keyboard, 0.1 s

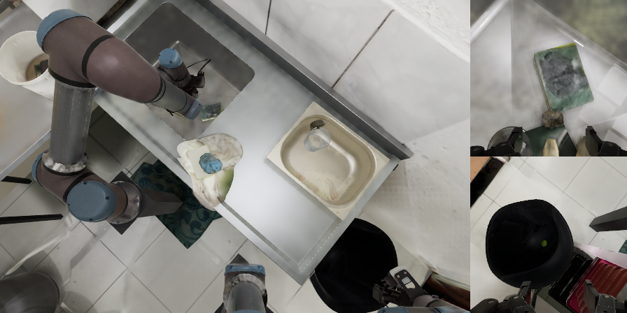R 456 876 -249, 0 100 0, -100 0 8, 63. L -189 1199 477, 14 98 -12, -14 -10 -99, 73. Camera 1893, 0 98 17, 100 0 0

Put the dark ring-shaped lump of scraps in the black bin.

R> x1 L> d1 f8 s1 x9
